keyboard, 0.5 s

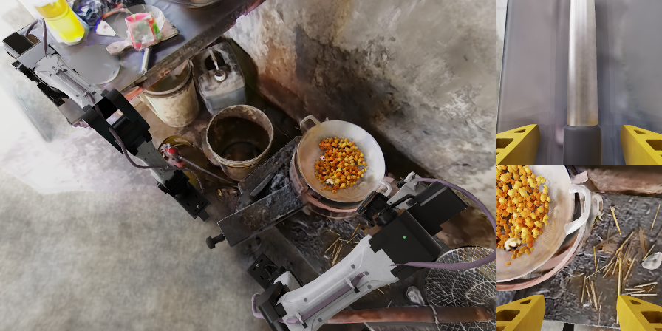R 313 596 122, 33 87 36, 75 -1 -66, 48. L -565 674 520, -35 88 32, 67 -1 74, 55. Camera 907, 0 93 37, 100 0 0

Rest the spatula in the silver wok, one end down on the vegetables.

L> f1 x26
